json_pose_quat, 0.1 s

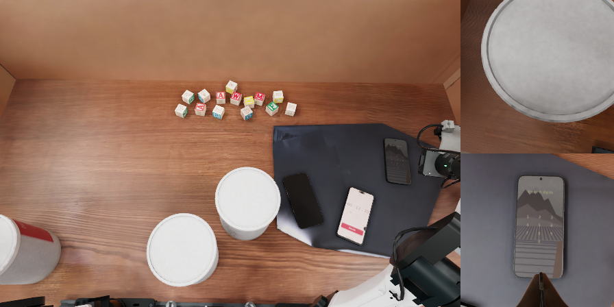R 385 -543 145, 48 -4 -88, -11 -99 -1, 0. L 46 508 241, 64 16 -76, 22 -98 -2, 96. Camera 75 -44 856, 41 2 -91, 3 -100 -1
{"right": {"position": [0.385, -0.543, 0.145], "rotation": [0.009, 0.967, -0.053, 0.250], "gripper": 0.000}, "left": {"position": [0.046, 0.508, 0.241], "rotation": [0.049, -0.932, -0.097, -0.346], "gripper": 0.096}}

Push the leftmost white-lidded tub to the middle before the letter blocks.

{"right": {"position": [0.386, -0.543, 0.145], "rotation": [0.008, 0.967, -0.053, 0.250]}, "left": {"position": [0.045, 0.514, 0.242], "rotation": [0.050, -0.931, -0.100, -0.347], "gripper": 0.095}}
